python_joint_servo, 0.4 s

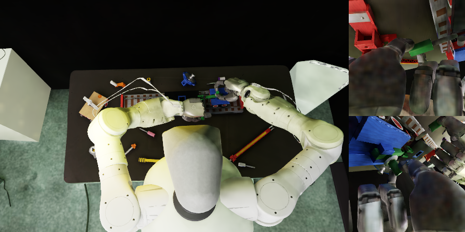R joints 83 -54 -18 85 -73 -10 5, 503 -170 123, 1 64 -77, -100 1 -1, 12, tips -28 -87 195, -25 -103 195, -15 -76 100, 4 -80 92, 22 -87 79. L joints 93 -15 -42 77 -108 -31 13, 399 -94 78, -1 -36 -93, 26 -90 35, 16, tips -31 92 191, -30 115 191, -12 79 97, 5 80 91, 24 86 80. Camera 3 52 1301, 32 -1 -95, -7 -100 -1
right.servo_j([1.455, -0.949, -0.314, 1.485, -1.279, -0.168, 0.081])
right.gripper.move(0.012)
right.move_thumb(-0.028, -0.087, 0.195)
right.move_index(-0.025, -0.103, 0.195)
right.move_middle(-0.015, -0.076, 0.100)
right.move_ring(0.004, -0.080, 0.092)
right.move_little(0.022, -0.087, 0.079)
left.servo_j([1.632, -0.264, -0.728, 1.343, -1.887, -0.545, 0.219])
left.gripper.move(0.016)
left.move_thumb(-0.031, 0.092, 0.191)
left.move_index(-0.030, 0.115, 0.191)
left.move_middle(-0.012, 0.079, 0.097)
left.move_ring(0.005, 0.080, 0.091)
left.move_little(0.024, 0.086, 0.080)

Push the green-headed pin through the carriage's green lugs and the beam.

right.gripper.move(0.000)
right.move_thumb(-0.028, -0.086, 0.195)
right.move_index(-0.026, -0.104, 0.195)
left.servo_j([1.619, -0.256, -0.721, 1.319, -1.881, -0.557, 0.229])
left.gripper.move(0.000)
